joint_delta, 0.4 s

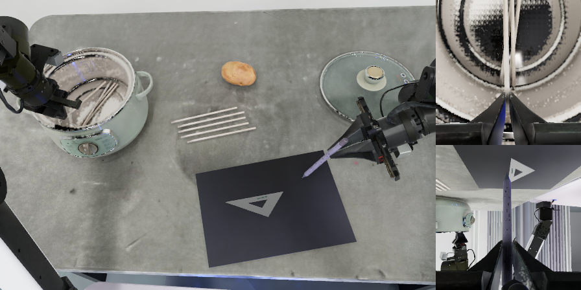R joints 0 117 87 -86 -61 59, 318 -151 138, -22 88 -42, -97 -24 1, 9. L joints 17 113 102 -71 4 33, 394 413 123, 11 -4 -99, -27 -96 1, 4. Camera -3 6 720, 49 9 -87, 7 -100 -7

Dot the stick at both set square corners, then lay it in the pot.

R500500500500500500491 L489535519498481490496
